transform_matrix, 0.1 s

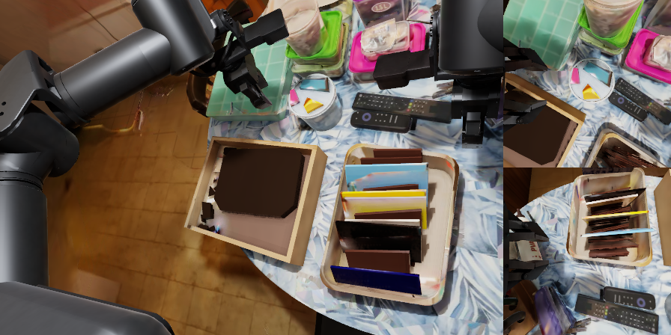R 422 -194 161, -23 2 -97, 97 -9 -23, 32. L 531 195 199, 0 0 -100, -94 -34 0, 49. Camera 156 -173 743, 29 53 -79, 16 -85 -51
right matrix: 0.088 0.969 -0.231 0.422 0.996 -0.086 0.018 -0.194 -0.002 -0.232 -0.973 0.161; gripper: 0.032
left matrix: 0.338 -0.941 -0.001 0.531 -0.941 -0.338 0.001 0.195 -0.001 0.001 -1.000 0.199; gripper: 0.049

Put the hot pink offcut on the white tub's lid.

right matrix: 0.089 0.969 -0.231 0.422 0.996 -0.087 0.019 -0.194 -0.002 -0.231 -0.973 0.161; gripper: 0.033
left matrix: 0.333 -0.943 0.003 0.523 -0.943 -0.333 -0.003 0.202 0.004 -0.002 -1.000 0.209; gripper: 0.050
